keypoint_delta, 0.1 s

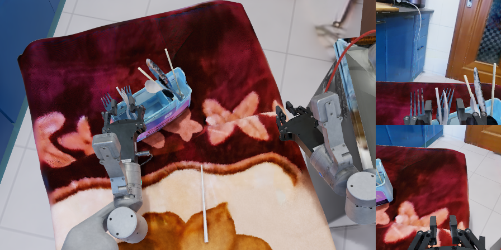R 205 923 374, -38 42 82, 91 0 42, 17. L -137 930 388, -10 3 99, 98 -20 10, 32. Camera 1097, 0 94 35, 100 0 0

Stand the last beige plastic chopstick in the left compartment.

R500500500496500498504500502 L500501498504499501495501500
